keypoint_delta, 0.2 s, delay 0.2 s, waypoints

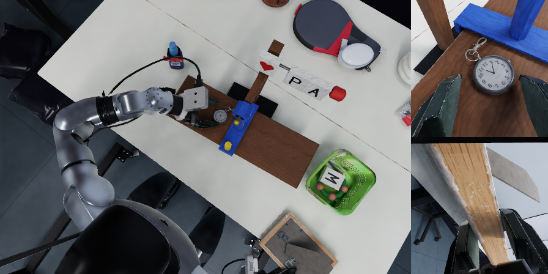R 226 820 -173, 87 -1 49, -1 -100 0, 27. L 24 721 226, 85 52 -2, -1 -2 -100, 53. Camera 833, 0 98 22, 100 0 0

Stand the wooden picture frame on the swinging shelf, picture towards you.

R500500499501475499501528500 L475488503500502495500501504
